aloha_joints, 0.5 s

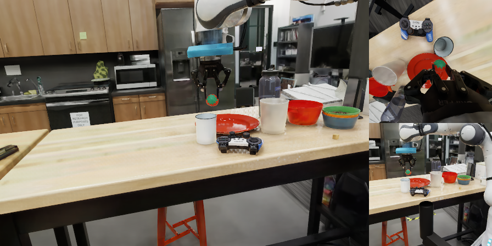R joints -4 18 14 -81 -8 101 57, 663 73 156, 3 -5 -100, 73 68 -1, 39. Camera 29 623 305, 80 -54 -28, -57 -82 -6
[-0.073, 0.317, 0.248, -1.420, -0.142, 1.764, 1.001, 0.44]

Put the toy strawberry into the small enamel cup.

[-0.066, 0.298, 0.285, -1.427, -0.097, 1.728, 0.870, 0.00]
